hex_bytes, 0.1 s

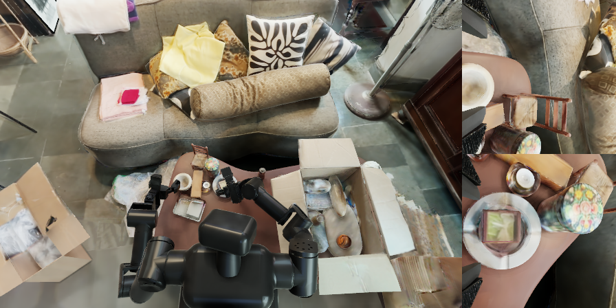R -24 1364 480, -17 88 44, 93 0 36, 79. L -343 1276 503, 13 59 79, 98 3 -19, 82. Camera 1491, 0 89 45, 100 0 0

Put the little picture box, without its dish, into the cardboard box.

7FE80A8008008008000CA800800800800800800000
